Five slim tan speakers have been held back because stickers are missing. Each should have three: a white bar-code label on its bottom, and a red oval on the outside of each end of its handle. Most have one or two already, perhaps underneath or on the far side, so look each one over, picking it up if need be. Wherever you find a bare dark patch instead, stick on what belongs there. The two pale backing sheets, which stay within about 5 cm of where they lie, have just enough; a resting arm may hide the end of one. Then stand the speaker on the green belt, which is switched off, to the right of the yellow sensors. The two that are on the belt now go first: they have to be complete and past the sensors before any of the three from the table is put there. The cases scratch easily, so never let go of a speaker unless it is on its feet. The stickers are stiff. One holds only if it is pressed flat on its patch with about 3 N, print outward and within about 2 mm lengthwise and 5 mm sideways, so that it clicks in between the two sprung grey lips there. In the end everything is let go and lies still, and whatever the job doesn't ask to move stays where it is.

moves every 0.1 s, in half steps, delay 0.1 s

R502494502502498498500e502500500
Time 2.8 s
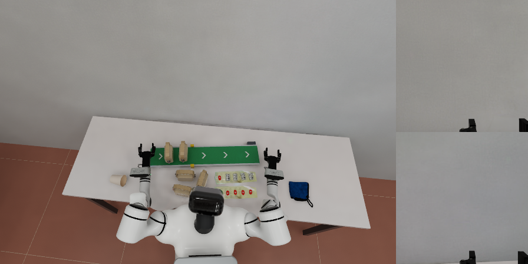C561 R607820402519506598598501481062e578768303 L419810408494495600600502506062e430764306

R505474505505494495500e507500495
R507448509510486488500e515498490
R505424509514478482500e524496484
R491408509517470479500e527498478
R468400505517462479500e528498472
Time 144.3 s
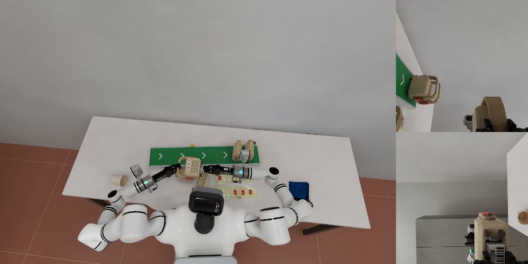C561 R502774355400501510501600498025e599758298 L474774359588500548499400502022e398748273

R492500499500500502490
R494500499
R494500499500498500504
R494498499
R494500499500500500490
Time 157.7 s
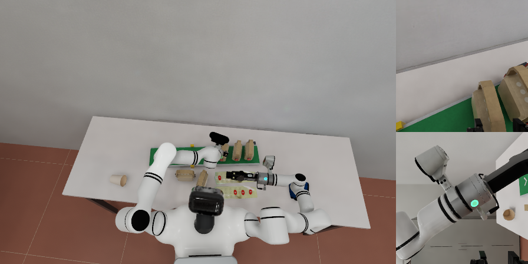C561 R530774347401507512507600499035e610749288 L528805393522584550591502458046e462712346

L444500492493518509500
L439500481492526511500
L448502487495516509500
L448500489495516507500e444500502
L442502478493528509500e429500500
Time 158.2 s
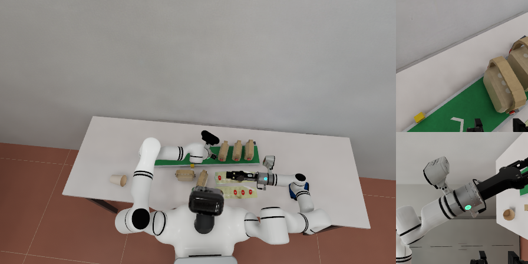C561 R530774347401507512507600499035e610749288 L514805388524588540578507438046e445708348

L444504488495516507500
L446502488495518507500
L440502478493528509500
L446502488495516507500
L448500487495518505500
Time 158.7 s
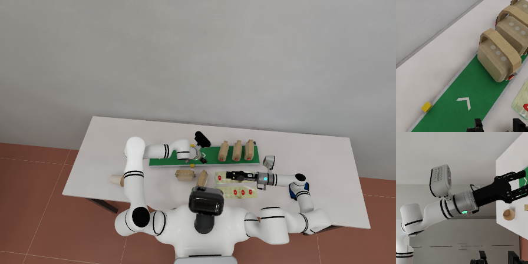C561 R530774347401507512507600499035e610749288 L501806384524592532564509424046e433707348

L440502476493528505500e439500485
L447502485495516505500e450504487
L445504484495516505500
L442502476493530505500
L447502485494518503500
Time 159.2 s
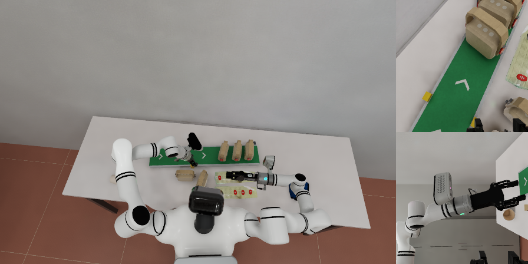C561 R530774347401507512507600499035e610749288 L489806379526594522544508410046e422706345

L448502487494516503500
L440502478494528503500
L449502485494516503500
L447504483494516503500
L449502481494524501500
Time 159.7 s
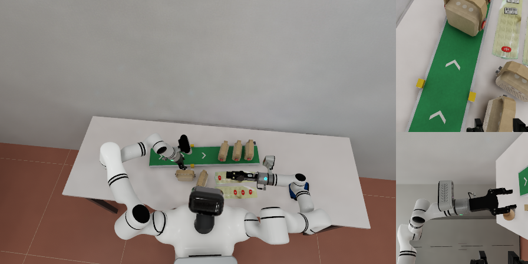C561 R530774347401507512507600499035e610749288 L476807374527595512524505403046e412705340

L445504484494516503500
L460502486496514501500
L466500487496514501500
L466502489496510501500
L475502492496510501500
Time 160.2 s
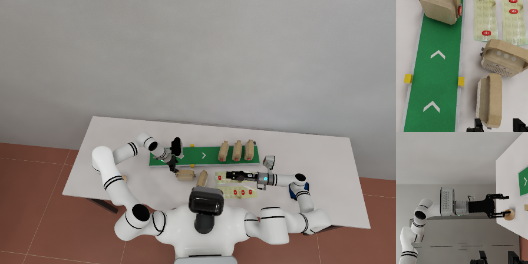C561 R530774347401507512507600499035e610749288 L466807370528596504507502400046e406706336

L479502493498508500500
L487500496
L487500494498504500500
L487500494498508500500
L485500494498506500500
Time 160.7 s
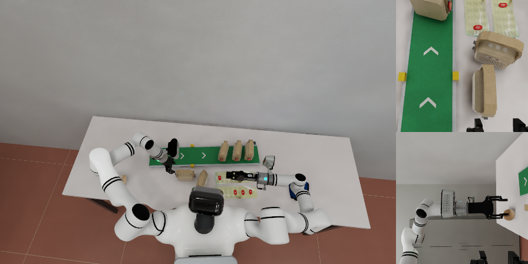C561 R530774347401507512507600499035e610749288 L461807369528596501500501400046e404706335

L485500494498504498500
L492500497
L496500499
hold
hold
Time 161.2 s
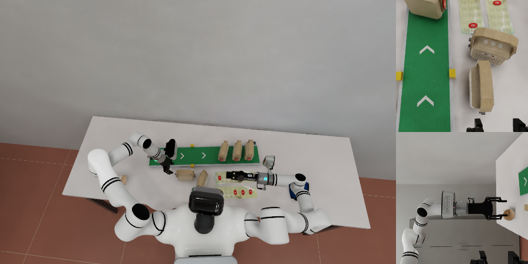C561 R530774347401507512507600499035e610749288 L459808368528596499497500400046e403707334

L508506501500500498500
L518512501499500494500
L542528498500500484500
L558538496499500478500
L539528492498500484500
L536526495498498488500
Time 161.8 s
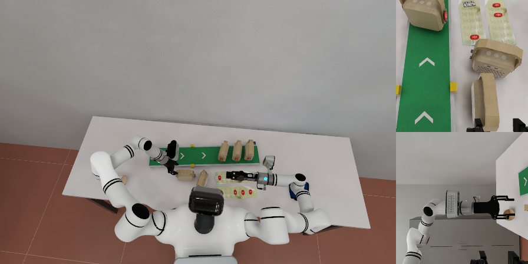C561 R530774347401507512507600499035e610749288 L467812368538593499497500400046e403713333

L538528498498498488500
L540530494498500486500
L532522495498500488500
L521522495499500494500
L518520497
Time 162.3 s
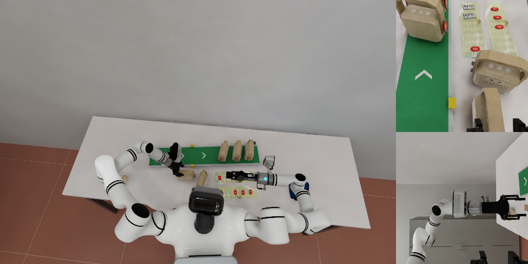C561 R530774347401507512507600499035e610749288 L475819368547588499498500400046e405721333

L514518496
L510516497
L508510499
L506510499
L508512499
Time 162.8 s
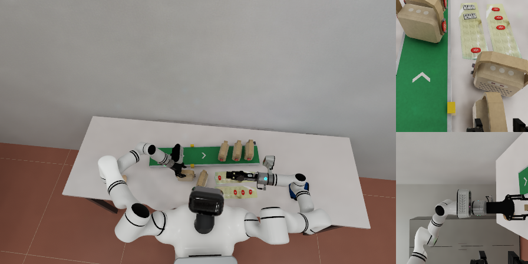C561 R530774347401507512507600499035e610749288 L477822368547588499498500400046e407724333

L510514499
L508510499
L504506499500500500460
L502502500500500500460
L502502498500500500467
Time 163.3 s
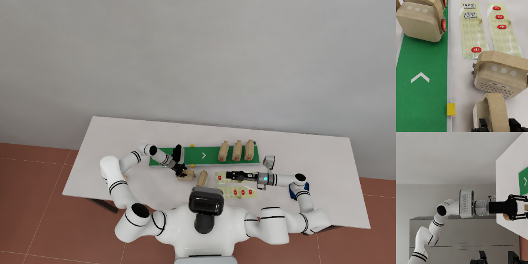C561 R530774347401507512507600499035e610749288 L478823368547588499498500400028e408725334

L502502498500502500479
L502502498500502500479
L502502498500500500479
hold
hold
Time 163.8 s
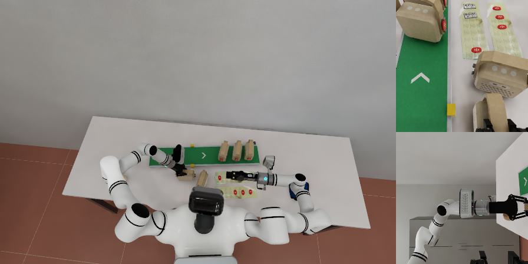C561 R530774347401507512507600499035e610749288 L478823368547588499498500400022e408725334

hold
hold
L500484498
L500468498
L499434506497492496490
L502410512495484495490
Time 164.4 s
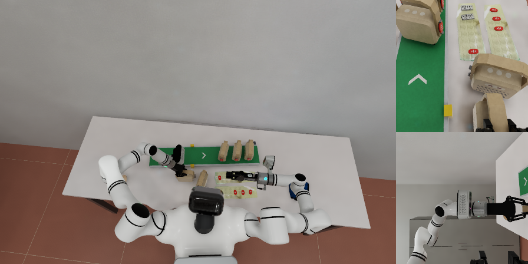C561 R530774347401507512507600499035e610749288 L478820367547588498498499400022e406723333

L502418514495474491490
L502436514492468489490
L500450512488464490490
L502454512488464488490
L504454512488466486490
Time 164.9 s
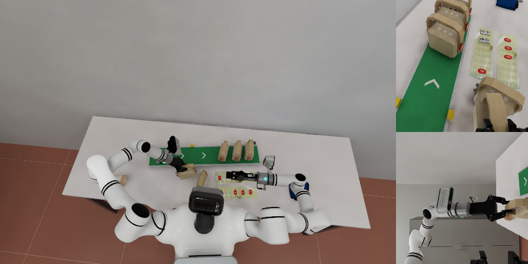C561 R530774347401507512507600499035e610749288 L479803368554584503524489404022e400714330

L501456510486466486490
L504456512486466486490
L504456512486466486490
L504454512486466484490
L503454510486468484490
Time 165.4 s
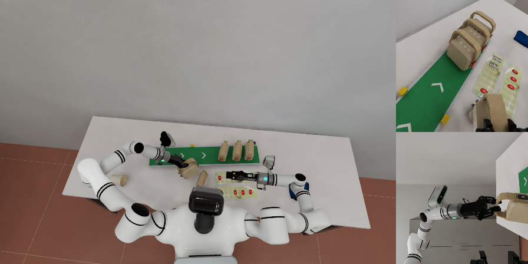C561 R530774347401507512507600499035e610749288 L481792370563577511551469420022e394710325

L503456510484468484490
L503456510484468484490
L504454512483470482490
L503454510483470482490
L503456510481470483490
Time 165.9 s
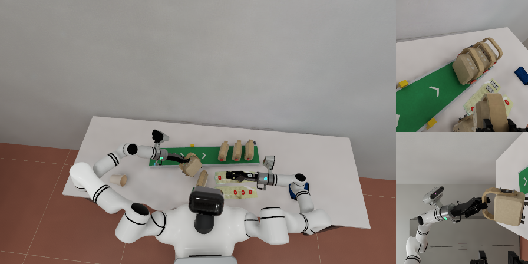C561 R530774347401507512507600499035e610749288 L482783372570570517563451440022e391707320

L503456508481470481490
L503454510481470481490
L503456508481472481490
L503456510481474481490
L501460510481476481490
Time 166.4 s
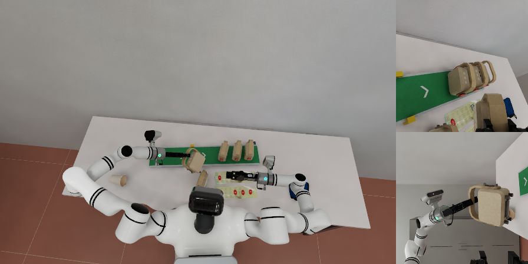C561 R530774347401507512507600499035e610749288 L484773373576561523565431468022e388705315

L501470508486482486490
L501478504491488491490
L502486502497494496490
L501490504
L498494502
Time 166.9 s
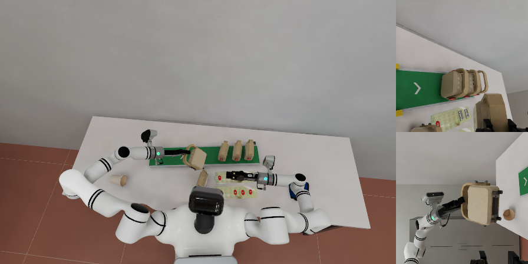C561 R530774347401507512507600499035e610749288 L484768374578557527562423482022e387704313

L498496502
L500494502
L502494502
L502496502
L500496502
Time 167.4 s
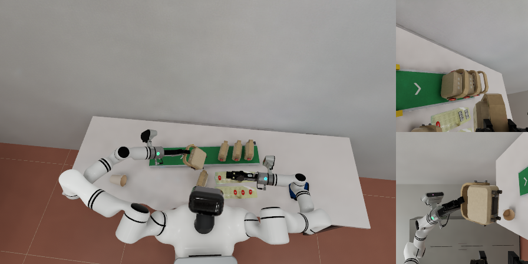C561 R530774347401507512507600499035e610749288 L484767374578557527562423482022e386703312

hold
hold
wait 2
R504508499501502494500 L500500500502504502490
R508516497500502488500 L502502500502506502490
R515534494500500476500 L504502499509514507490
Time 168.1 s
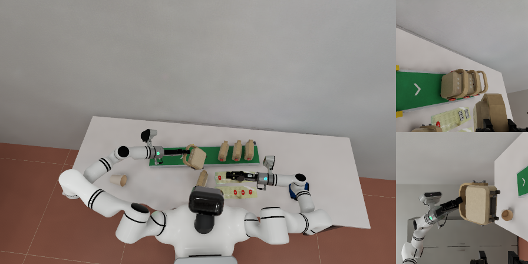C561 R531775346401509513509600499035e611748287 L484767374578557526562424481022e387703313

R519546491501500465500 L505504495516522510490
R523554489500498462500 L508504497520526511490
R524558486500498460500 L507506495520530513490
R526558486500498458500 L509504495520532513490
R526558486500498460500 L510504497520532513490
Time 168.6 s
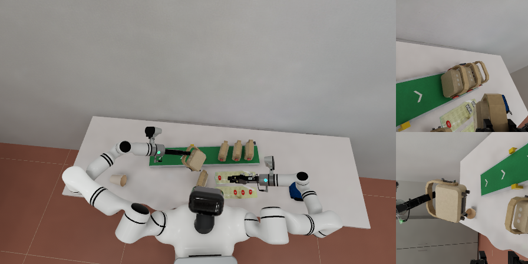C561 R535787344409539512539592499035e616740284 L485768373577561519562435457022e389704317

R527558488500498460500 L509506495520532511490
R525556488500498460500 L509504495522532511490
R523554489502496459500 L509506495520532509490
R523556491502494459500 L509506495520534509490
R521556493502494459500 L509506495520534509490
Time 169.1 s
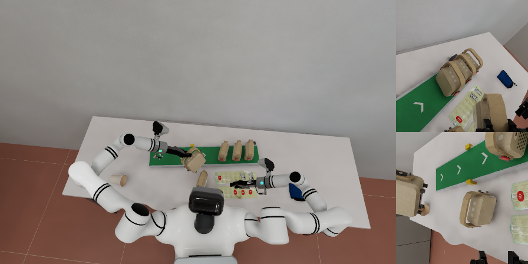C561 R541803340428568510569573498035e621730286 L486770372574566509552452429022e393706323

R520554497502494459500 L509504495519534507490
R521556505502492459500 L510504497519534507490
R522560515502490459500 L509506495517534506490
R517560518502490461500 L509506493517536506490
R506558513503490463500 L507506493517534506490
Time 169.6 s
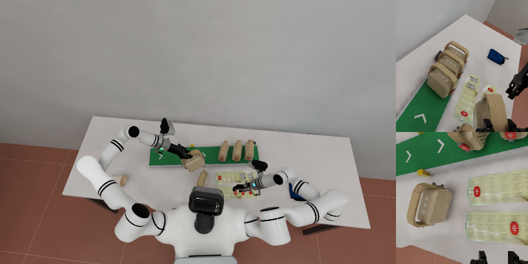C561 R548819340457590506590543499035e620725299 L487771372571571499529470409022e398708329

R497534507503492477500 L507502495510520503490
R492528501501490480500 L508504497508520501490
R499534494499494476500 L504506497510524503490
R493532493499494478500 L507504495510522503490
R493524491499494482500 L507502495508520501490
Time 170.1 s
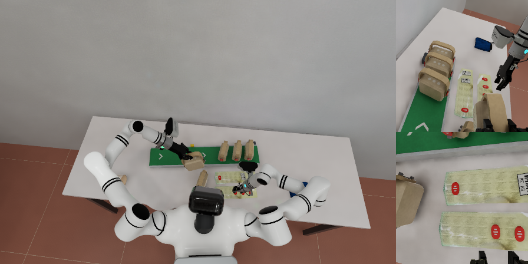C561 R550829340480598504598519503035e612731313 L488772371568573492509481402022e403709334

R496520488497494482500 L504504497506516501490
R499516490498496486500 L504502497506514501490
R497512492498496488500 L503502495506512501490
R501512492498498488500 L504502497504510501490
R497508496501498494500 L502502498502508500490
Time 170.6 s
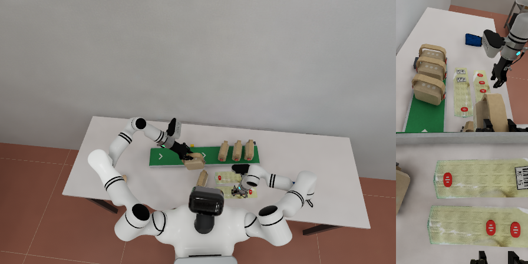C561 R550834338494600502600506505035e605736320 L489772370566574488497487401022e406709336

R499508496499498494500 L502502498502508500490
R501510492499498490500 L501504496504510501490
R499510494499498492500 L504502497504508501490
R497506496
hold
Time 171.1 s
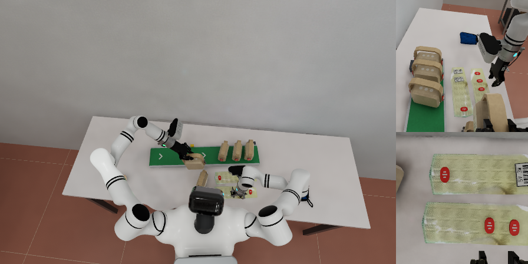C561 R551836337500600502600500506035e601738323 L490772370565575486491490401022e408709338

hold
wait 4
R499504504
R499508508
R497508510
R496506511
